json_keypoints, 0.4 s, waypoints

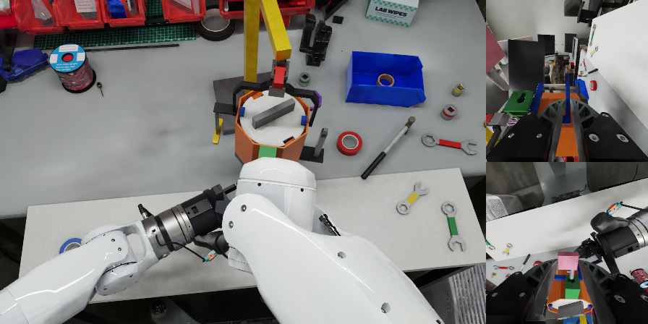R 316 -4 247, 35 -6 -93, 24 97 3, 30. L 402 -8 163, 41 -91 -3, -1 3 -100, 7. Camera 94 51 899, 44 -4 -90, -8 -100 0
{"right": {"points": [273.4, 2.7, 358.6, 309.8, -28.8, 245.8, 321.7, 20.0, 247.2]}, "left": {"points": [353.1, 101.2, 167.2, 401.9, -7.9, 149.8, 402.3, -8.7, 176.5]}}

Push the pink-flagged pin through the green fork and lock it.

{"right": {"points": [281.2, 5.6, 352.5, 321.0, -11.5, 240.2, 325.8, 7.9, 240.7]}, "left": {"points": [353.2, 101.1, 167.1, 402.0, -8.0, 153.2, 402.3, -8.7, 173.2]}}
